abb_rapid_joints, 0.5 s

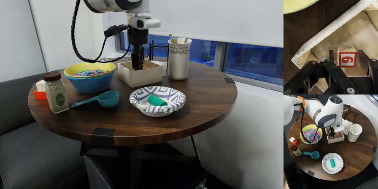R joints -10 23 12 -106 -6 129 60, 636 9 30, -1 0 -100, 82 57 0, 46. Camera 152 -479 258, 65 64 -42, 69 -72 -3
MoveAbsJ [-10.3,23.3,12.0,-106.1,-6.1,129.2,59.6], vmax, fine, tool0;
g_MoveTo 46.1;

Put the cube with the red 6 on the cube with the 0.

MoveAbsJ [-10.3,23.9,12.1,-105.2,-5.8,129.0,59.3], vmax, fine, tool0;
g_MoveTo 47.1;
